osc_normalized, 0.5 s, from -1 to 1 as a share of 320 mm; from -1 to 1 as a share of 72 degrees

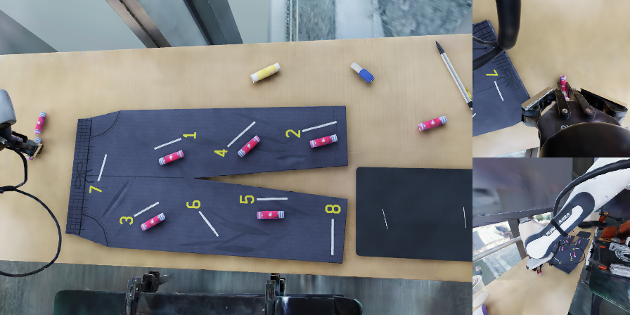R 614 404 13, 0 -1 -100, 33 95 -1, 13. Camera 454 -191 850, 17 18 -97, 5 -98 -17

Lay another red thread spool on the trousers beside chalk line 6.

[-0.002, 0.002, 0.085, 0.000, 0.001, -0.002, 0.99]
